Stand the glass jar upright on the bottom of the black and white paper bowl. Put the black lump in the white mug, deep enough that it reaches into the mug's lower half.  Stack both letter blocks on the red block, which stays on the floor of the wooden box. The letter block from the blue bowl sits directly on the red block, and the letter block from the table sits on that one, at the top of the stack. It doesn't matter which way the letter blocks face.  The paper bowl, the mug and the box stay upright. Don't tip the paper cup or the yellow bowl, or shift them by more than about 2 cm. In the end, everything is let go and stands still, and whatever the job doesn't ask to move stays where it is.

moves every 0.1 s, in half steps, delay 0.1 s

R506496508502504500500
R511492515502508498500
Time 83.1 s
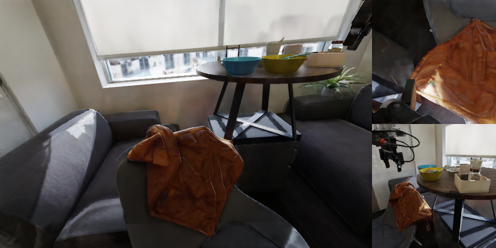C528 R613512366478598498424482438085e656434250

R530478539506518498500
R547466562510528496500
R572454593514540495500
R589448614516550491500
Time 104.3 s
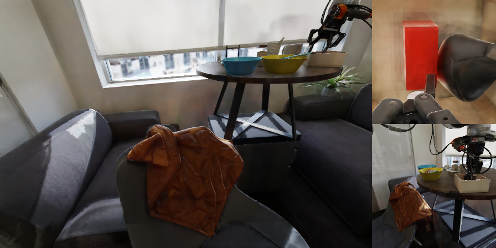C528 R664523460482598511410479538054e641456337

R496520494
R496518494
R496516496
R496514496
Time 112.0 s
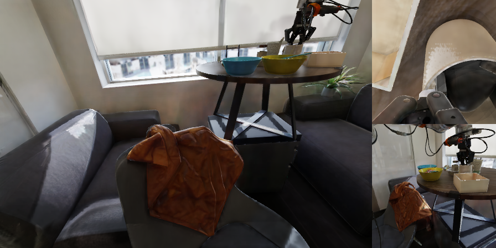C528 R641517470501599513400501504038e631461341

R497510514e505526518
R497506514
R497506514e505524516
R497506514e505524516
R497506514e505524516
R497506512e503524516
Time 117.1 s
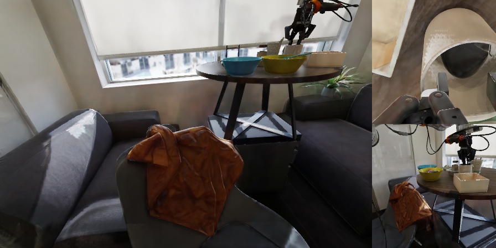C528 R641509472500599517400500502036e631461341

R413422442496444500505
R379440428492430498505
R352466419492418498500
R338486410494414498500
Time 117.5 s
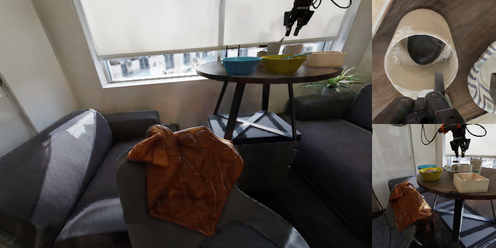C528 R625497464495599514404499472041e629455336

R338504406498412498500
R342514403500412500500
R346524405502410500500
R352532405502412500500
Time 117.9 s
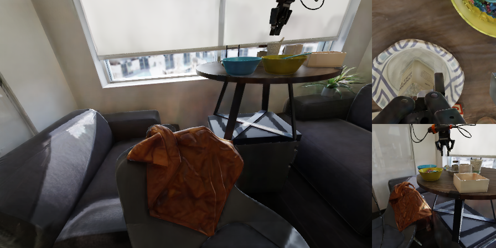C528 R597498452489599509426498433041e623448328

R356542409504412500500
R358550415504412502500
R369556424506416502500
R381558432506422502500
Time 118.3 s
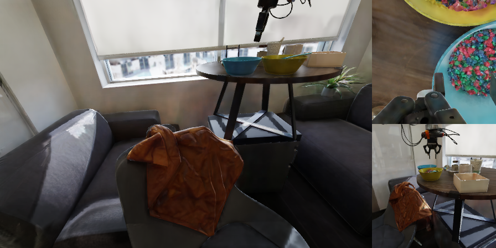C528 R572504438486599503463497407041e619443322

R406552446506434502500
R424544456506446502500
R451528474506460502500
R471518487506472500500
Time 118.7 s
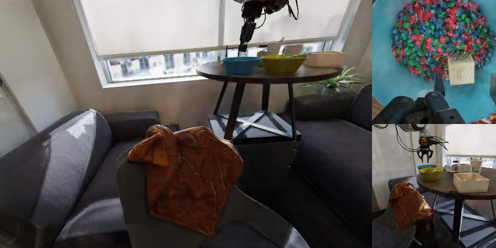C528 R557512429485599499493497400041e616443320

R490508498506484500500
R500502504506490502500
R506500508504494502500
R508498508
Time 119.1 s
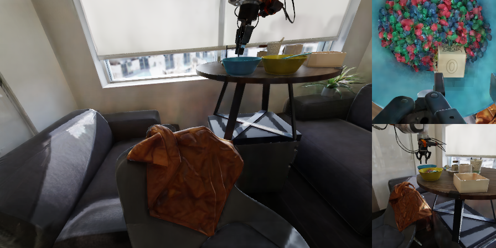C528 R555513428485599498499498400041e615443320

R506498508
R506498508
R506498508
R506498504
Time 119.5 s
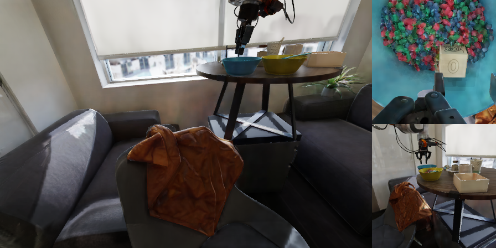C528 R555513429485599499500499400041e615443320

hold
hold
R496500498
R494500498
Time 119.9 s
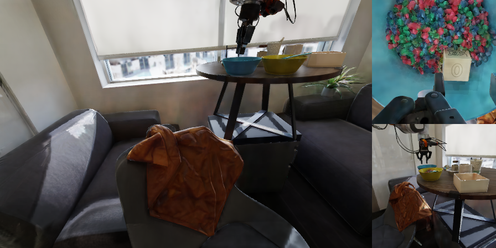C528 R556513429485599500500500400041e616443319

R496500498
hold
hold
hold
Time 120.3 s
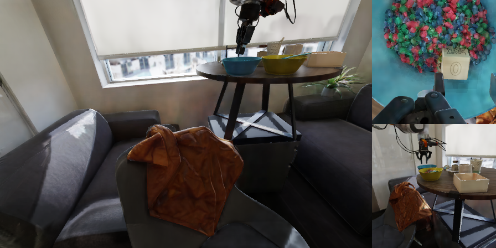C528 R556513429484599499500499400041e616442319

hold
R496508502500502500505
R494518502500502500505
R488542503500504500500
R484562505500506500500
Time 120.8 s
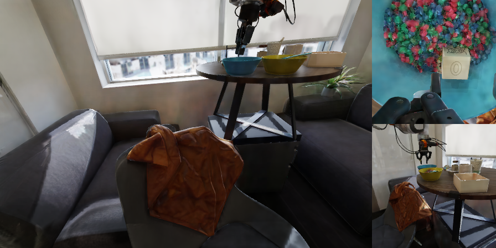C528 R555515429484599500500500400046e615443319

R482576505500506500500
R484580507498506500500
R486566507
R488550507
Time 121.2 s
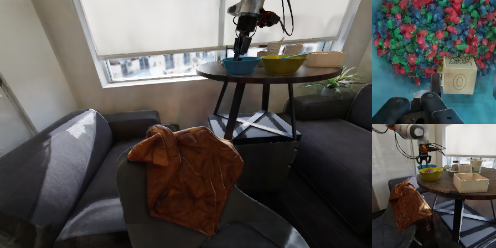C528 R553525429484599500500500400046e615443320

R490528508
R492514508
R492506508
R492504508
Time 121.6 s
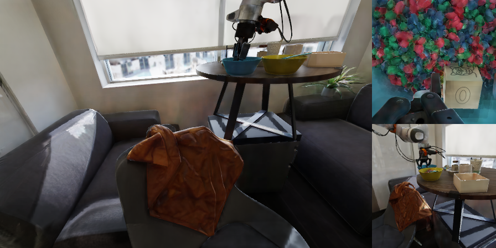C528 R553528429484599500499500400046e614444321

R492504508
R494504508
R496504508
R496502508
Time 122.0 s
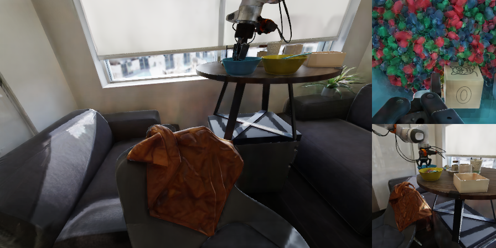C528 R553529429484599500497499400046e614444321

R498500506
R498498504
hold
hold
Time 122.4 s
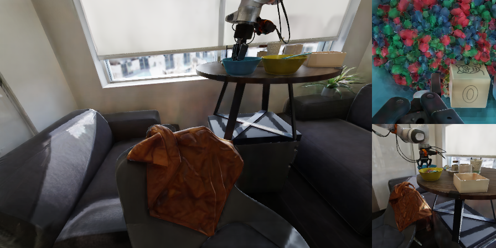C528 R552529430484599500497500400046e614445322

R502498496
R502500496
R502500496
R502500496
R502500496
R504500496
R504500496
R504500498
hold
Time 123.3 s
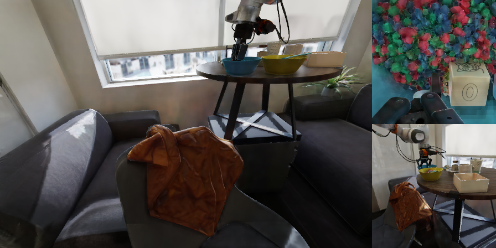C528 R552529430484599500497499400046e613445322

hold
R504498500502500498460
R502498500502500498460
R502498500502500498460
R502498500500500500467
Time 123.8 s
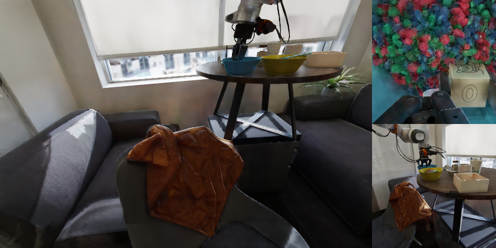C528 R552529430484599500497499400030e613445322

R502498500500500500470
R502498500500500500471
R500498498500500500471
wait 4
R502488498
R502478498
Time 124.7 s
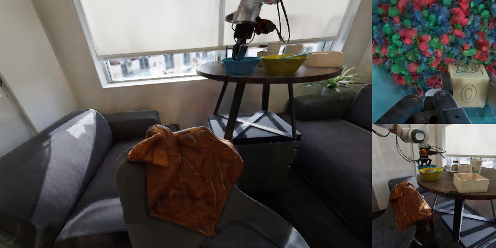C528 R552529430484599500497500400030e614445322

R510452500500504500490
R514430501500510500490
R548416508500530500490
R577410514500550500490
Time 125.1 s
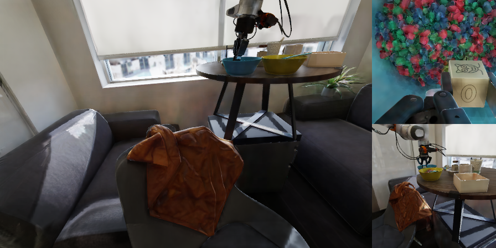C528 R554520430484599501492500400030e615443320

R619424522500568500490
R647438525500576500490
R663464524498582500490
R667486520498584500490
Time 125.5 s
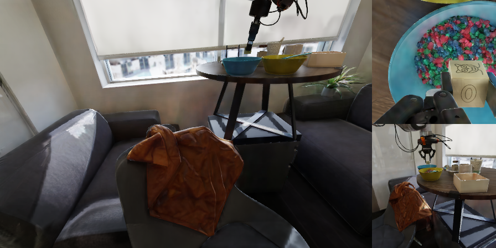C528 R574508436486599508456501410030e620439316

R667500520498584500490
R663508522500586500490
R661510525502586500490
R659510525502586500490
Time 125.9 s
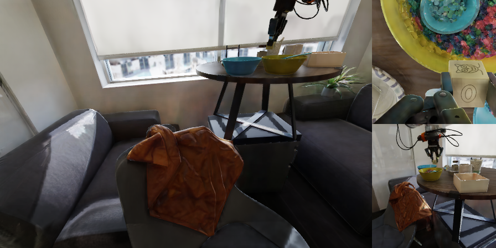C528 R601507440491599511421500439030e625437313

R659508527502584502490
R659506529504584502490
R661506533504586500490
R661506535504586500490
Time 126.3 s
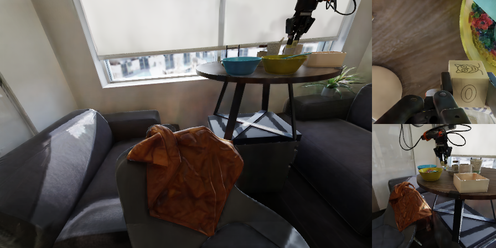C528 R627507443497599514402499480030e630437314

R658510541504586498490
R658512547502584498490
R650518553502574498490
R642522555502564498490
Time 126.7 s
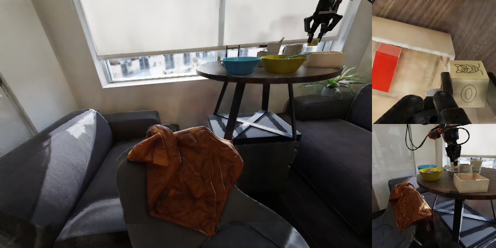C528 R652507446503599515403499523030e633439317

R618530549500542498490
R594534544500522500490
R556534537500510502490
R529532529
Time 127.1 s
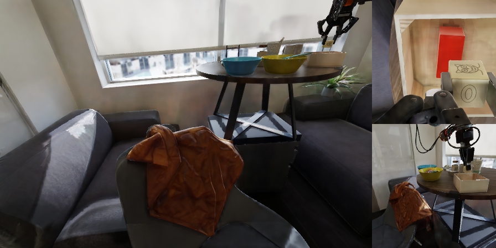C528 R670511450507599514409501541030e636442322

R507520524
R497512522
R495506520
R495504518
